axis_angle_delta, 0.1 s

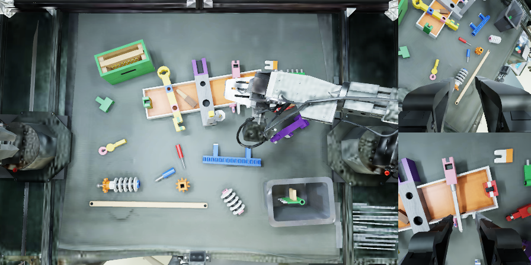R 149 -132 91, 17 5 -98, -8 -99 -6, 32. L 2 309 320, 0 -68 -73, -70 -53 49, 26. Camera -5 -7 717, 7 1 -100, 1 -100 0

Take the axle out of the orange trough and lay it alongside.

right position: 0.5 1.4 0.2; rotation: -0.22 -0.60 0.77 9.3; gripper: 3.2
left position: 0.0 0.0 0.0; gripper: 2.6
